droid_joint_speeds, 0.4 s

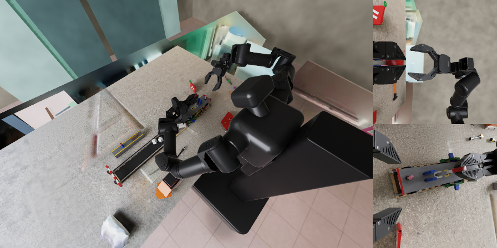R joints -49 -76 44 -121 -35 49 62, 433 -237 176, 11 48 -87, 98 -21 0, 89. L joints -36 34 -52 -90 46 -3 -50, 425 -82 207, 0 -100 1, -100 0 0, 10. Camera -38 468 996, 38 -36 -85, -70 -71 -1

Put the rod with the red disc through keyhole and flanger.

[0.00, 0.00, 0.00, 0.00, 0.00, 0.00, 0.00, 0.17, 0.01, -0.02, -0.01, 0.06, -0.02, -0.04, -0.02, 1.00]
